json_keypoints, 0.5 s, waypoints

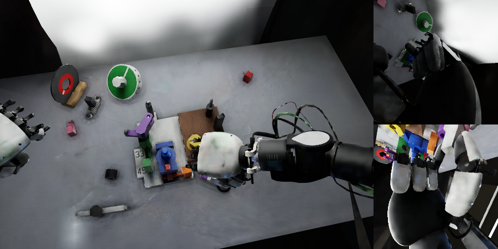R 346 -74 62, -46 26 -85, -50 -87 0, 20, tips 43 96 68, 46 50 73, 27 74 4, 40 74 -9, 51 73 -27. L 452 316 159, -4 -38 -92, 66 -71 26, 34, tips 35 -103 70, 35 -43 72, 12 -75 5, 24 -77 -10, 38 -77 -26. Camera 224 18 640, 42 -7 -90, -16 -99 0
{"right": {"points": [401.1, -105.7, 164.2, 355.9, -56.5, 62.5, 335.8, -91.4, 62.5], "thumb": [43.5, 96.5, 67.7], "index": [45.5, 49.8, 72.5], "middle": [26.8, 74.3, 4.5], "ring": [40.2, 74.3, -9.0], "little": [51.4, 72.9, -27.0]}, "left": {"points": [457.1, 361.7, 269.5, 469.7, 297.1, 165.5, 433.9, 335.5, 151.5], "thumb": [34.8, -103.3, 70.4], "index": [35.1, -42.9, 71.5], "middle": [12.3, -74.6, 4.9], "ring": [24.2, -76.5, -9.6], "little": [38.1, -77.5, -25.9]}}

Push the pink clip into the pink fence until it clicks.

{"right": {"points": [401.1, -105.8, 164.2, 350.9, -65.4, 62.5, 340.9, -82.8, 62.5], "thumb": [43.6, 96.5, 67.6]}, "left": {"points": [471.0, 303.2, 216.6, 514.9, 281.1, 103.9, 490.1, 327.4, 97.7], "thumb": [34.9, -102.5, 70.3], "index": [35.1, -43.5, 71.3]}}
